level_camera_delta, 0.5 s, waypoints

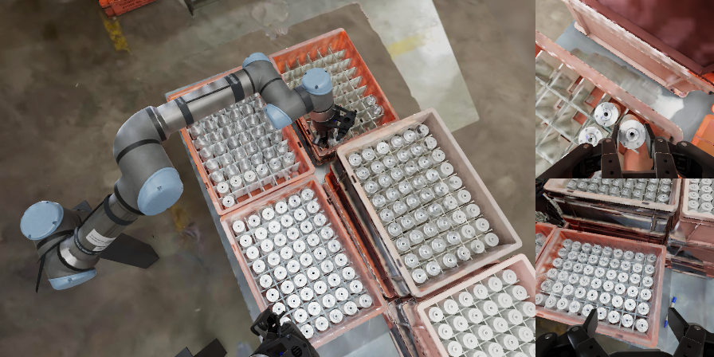R 60 845 -66, 39 85 34, 63 2 -77, 88. L 201 1153 498, 24 96 -14, -50 0 -86, 35. Camera 1265, 0 95 30, 100 0 0

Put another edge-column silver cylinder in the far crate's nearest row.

L500507500500500500465
